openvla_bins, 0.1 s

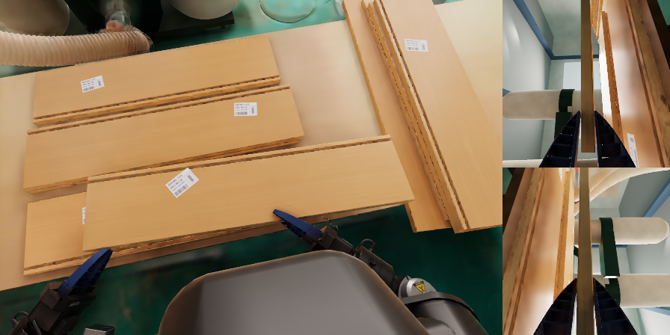R 60 97 604, -82 -53 20, -1 -35 -94, 19. L -295 172 574, 53 -79 30, 0 35 94, 18. Camera 705, 0 -35 -94

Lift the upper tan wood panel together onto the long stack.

128 130 128 128 128 128 0 128 130 129 128 128 128 0
